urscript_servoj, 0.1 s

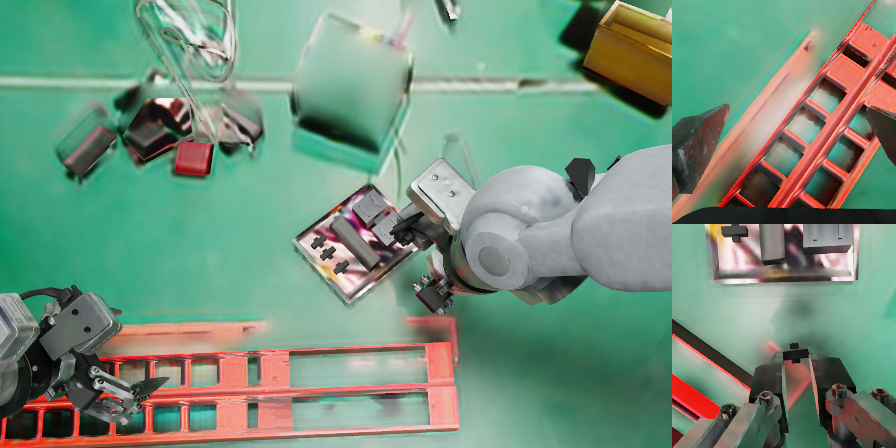R joints 50 62 -111 111 127 -28 23, 405 -71 66, 13 15 -98, 72 -70 -1, 18. L joints -73 10 129 -128 -48 35 22, 330 232 116, 34 -45 -82, -79 -62 1, 88. Camera 116 32 991, 37 0 -93, 0 -100 0
servoj([0.8735, 1.0816, -1.9311, 1.9339, 2.2124, -0.4969, 0.3954]) # right
rq_move(202) # right
servoj([-1.2754, 0.1757, 2.2460, -2.2337, -0.8448, 0.6051, 0.3889]) # left
rq_move(1) # left

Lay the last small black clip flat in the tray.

servoj([0.8271, 1.2515, -1.8435, 1.8212, 2.4168, -0.4697, 0.5024]) # right
rq_move(255) # right
rq_move(0) # left
